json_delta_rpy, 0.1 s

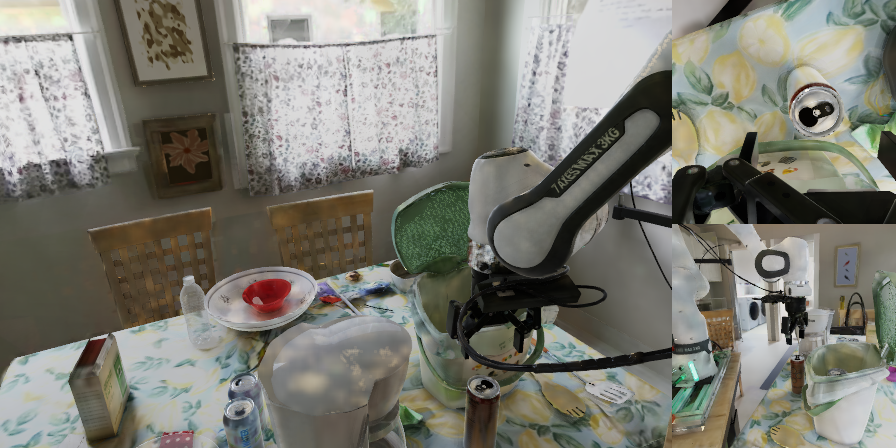R 380 -51 223, -2 0 -100, 70 71 -1, 87. Camera 169 551 710, 62 -69 -37, -76 -65 -7

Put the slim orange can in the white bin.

{"arm": {"position": {"x": -0.2, "y": 0.2, "z": -0.5}, "grip": 1.00}}
